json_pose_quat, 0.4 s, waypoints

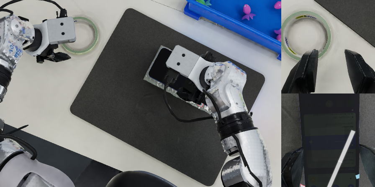R 334 28 48, 5 40 -91, 100 -2 5, 74. L 266 297 58, 28 -42 -86, -81 -59 2, 35. Camera 98 25 990, 16 8 -98, 46 -89 0
{"right": {"position": [0.334, 0.028, 0.048], "rotation": [0.125, -0.694, -0.690, -0.164], "gripper": 0.074}, "left": {"position": [0.266, 0.297, 0.058], "rotation": [0.126, 0.861, -0.436, 0.228], "gripper": 0.035}}

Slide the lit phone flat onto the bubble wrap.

{"right": {"position": [0.335, 0.028, 0.035], "gripper": 0.033}, "left": {"position": [0.267, 0.298, 0.060], "rotation": [0.124, 0.862, -0.435, 0.227], "gripper": 0.036}}
